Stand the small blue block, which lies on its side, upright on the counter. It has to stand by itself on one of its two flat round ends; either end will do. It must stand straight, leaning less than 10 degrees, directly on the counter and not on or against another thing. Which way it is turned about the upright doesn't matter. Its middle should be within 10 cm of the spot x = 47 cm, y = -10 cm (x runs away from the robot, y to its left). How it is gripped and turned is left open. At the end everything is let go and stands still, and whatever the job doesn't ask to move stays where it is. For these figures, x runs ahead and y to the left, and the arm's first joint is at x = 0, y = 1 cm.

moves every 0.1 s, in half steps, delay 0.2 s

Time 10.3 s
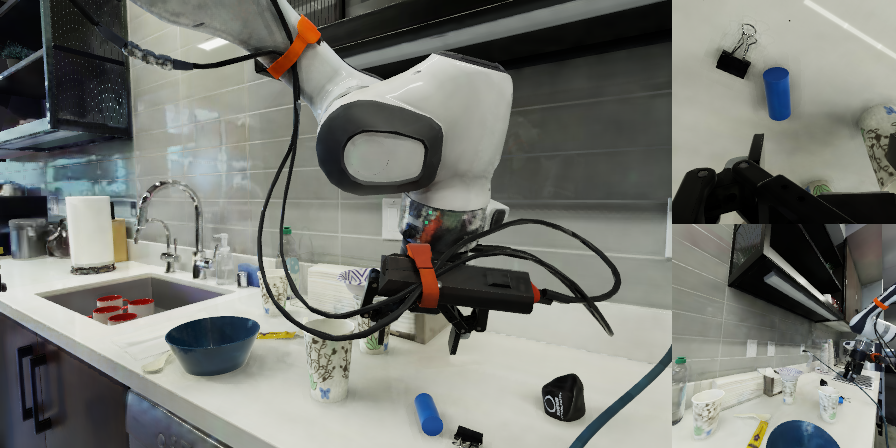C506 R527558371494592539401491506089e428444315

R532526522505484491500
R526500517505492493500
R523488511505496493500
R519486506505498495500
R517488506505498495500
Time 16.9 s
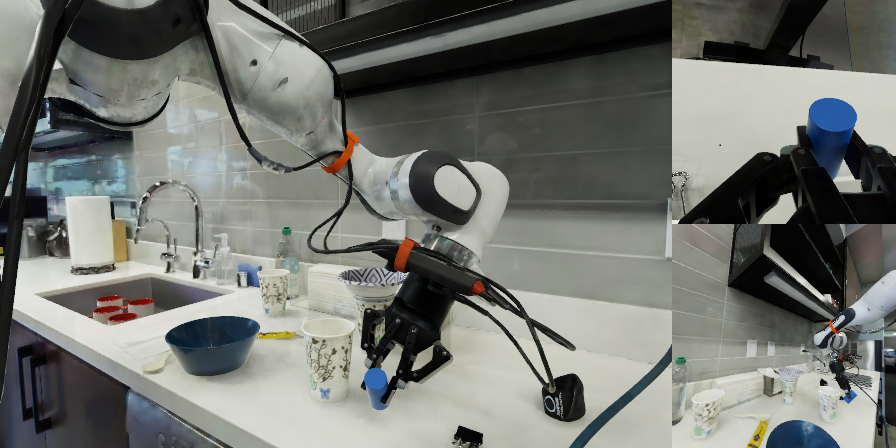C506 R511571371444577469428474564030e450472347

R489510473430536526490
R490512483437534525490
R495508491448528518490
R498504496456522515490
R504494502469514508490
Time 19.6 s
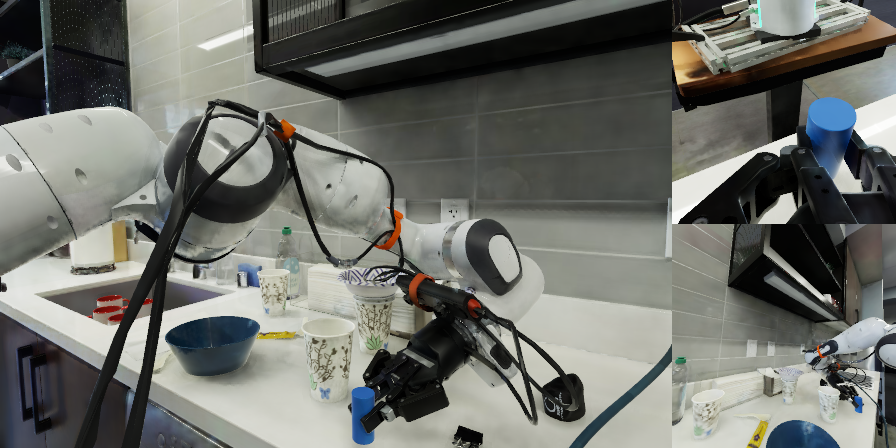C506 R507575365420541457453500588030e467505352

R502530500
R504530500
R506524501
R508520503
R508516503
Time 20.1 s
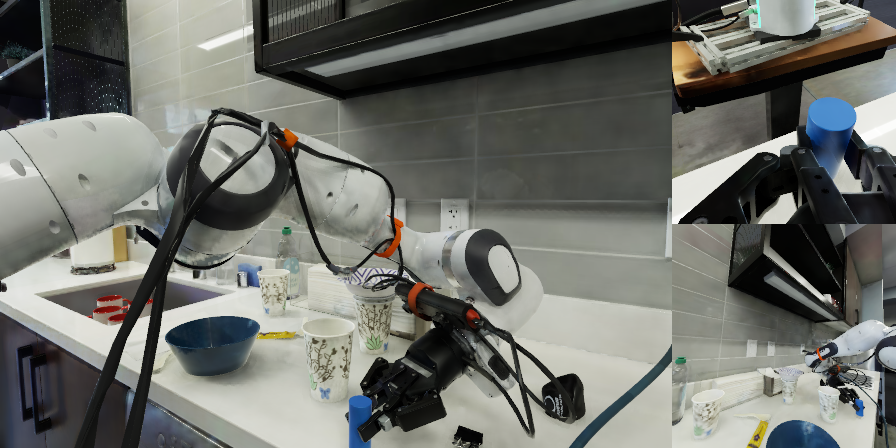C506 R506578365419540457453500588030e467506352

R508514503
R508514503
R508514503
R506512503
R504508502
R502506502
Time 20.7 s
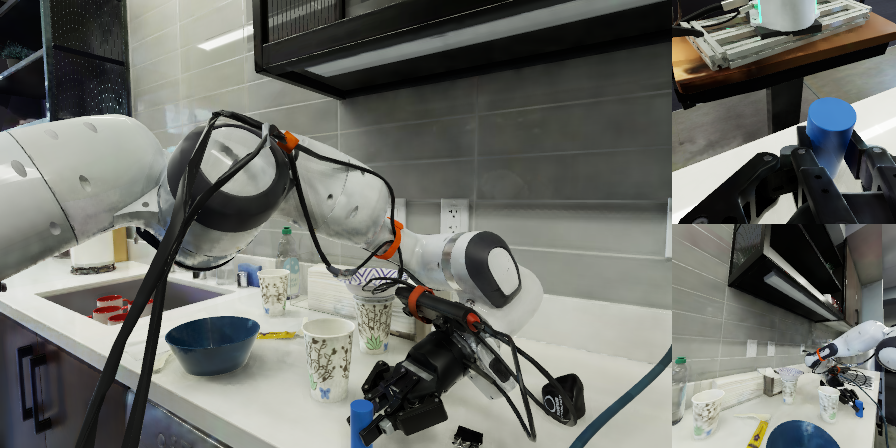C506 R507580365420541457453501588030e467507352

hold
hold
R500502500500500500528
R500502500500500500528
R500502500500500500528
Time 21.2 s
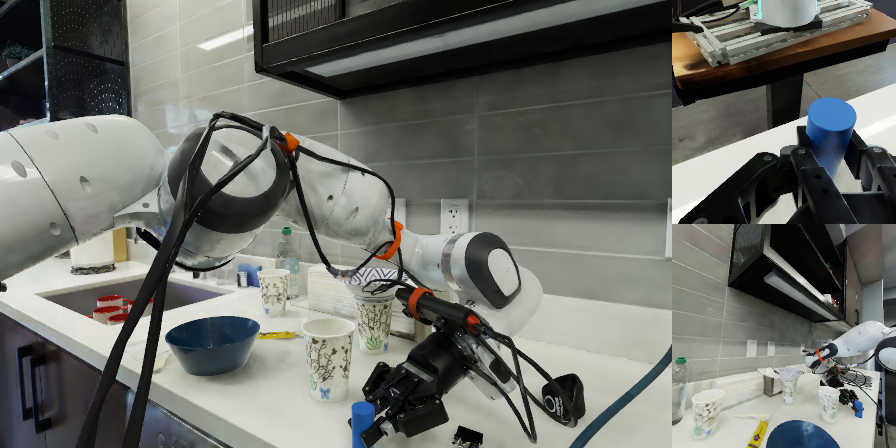C506 R507580365420542457453500588030e467507352

R500500498500500500520
R500498498500500500511
hold
hold
hold
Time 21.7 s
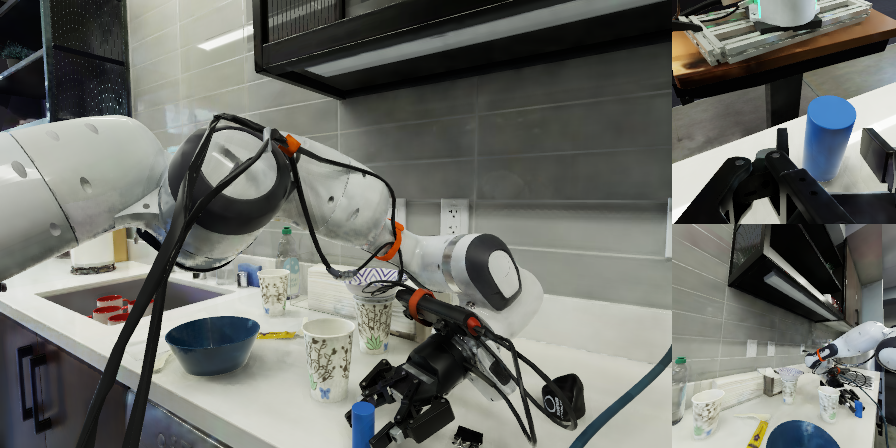C506 R507581365420542457453500588058e467507352

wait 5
R508478503503500490532
R515456508508500481532
R519420510513500471529
R515390510518500466519
R503384504516500470510
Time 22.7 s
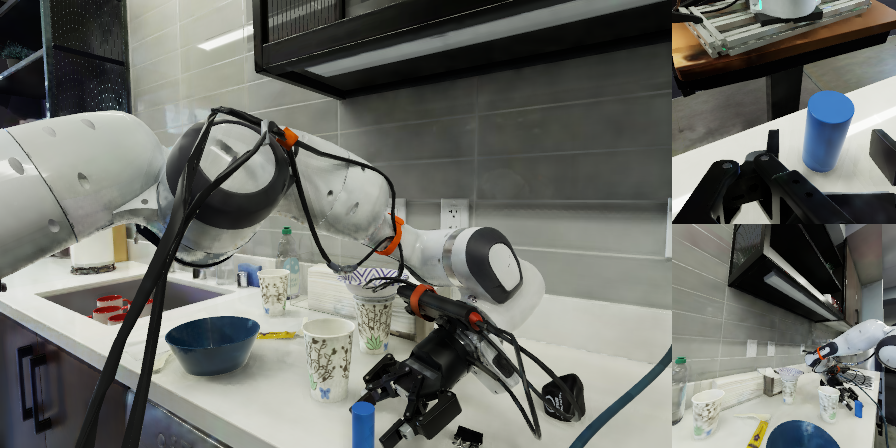C506 R510578367423549459452500588079e466502352

R492394499513500475500
R481434490508500487500
R476472485503500494500
R476500481
R480512482
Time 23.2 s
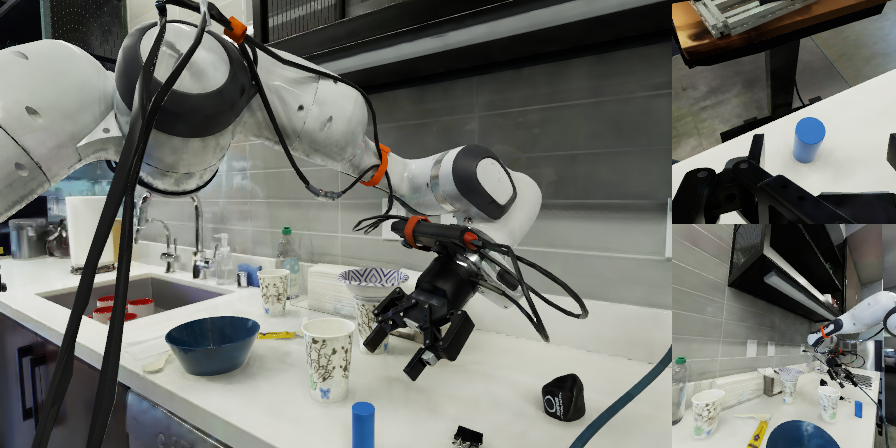C506 R514559370433565465453499588089e459485351

R482512484
R486506486
R487500488
R491496493
R495496495
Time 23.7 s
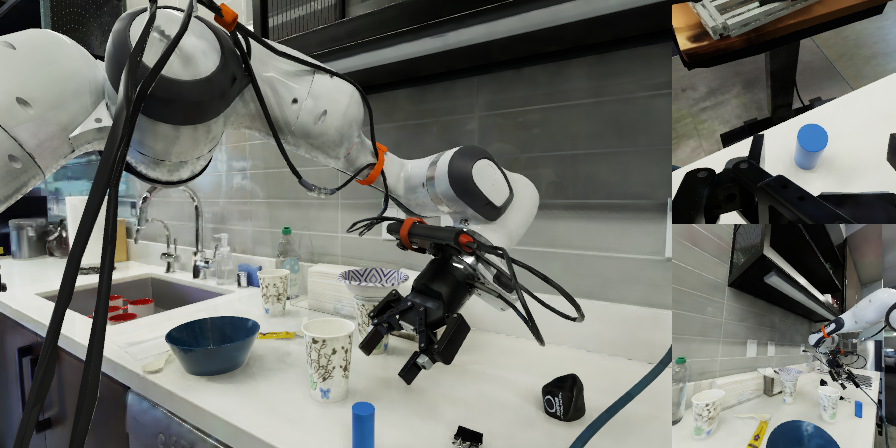C506 R512561368432564464453500588089e457482350

R498496496
hold
hold
R502504500
R502504502
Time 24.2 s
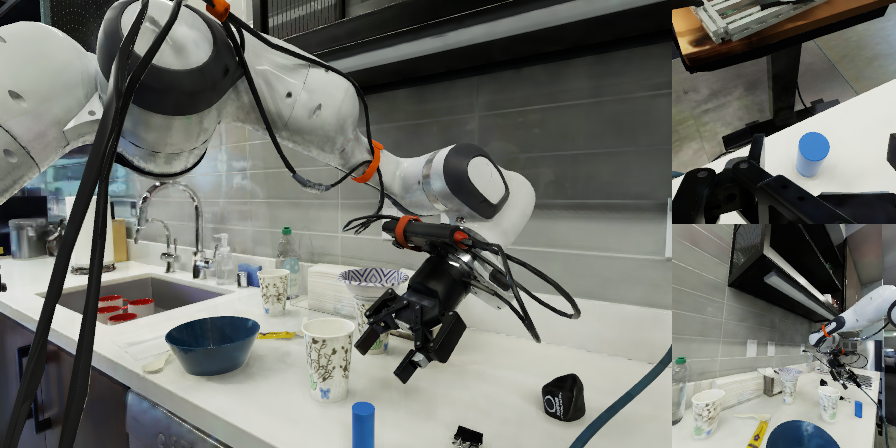C506 R511560367432564464453500588089e456480350

R502504502
hold
hold
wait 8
R504498500
R504498500
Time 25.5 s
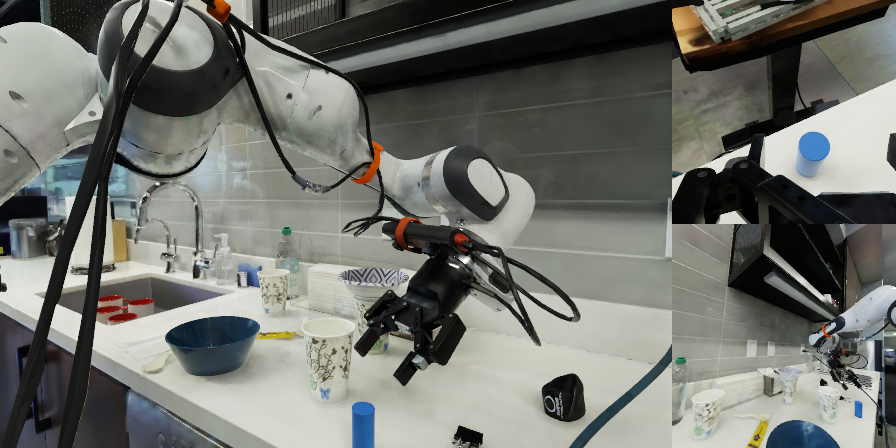C506 R511561368432564463452500588089e456480350

R504498500
R504498500
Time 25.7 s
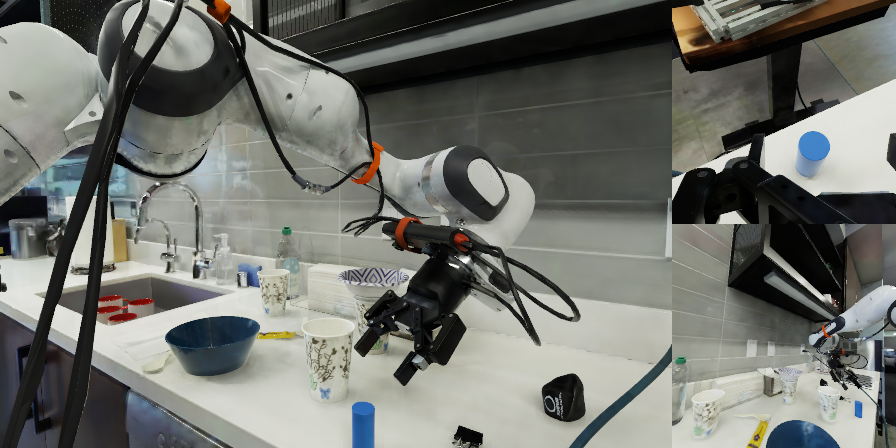C506 R511561368432564463452500588089e456480351

done
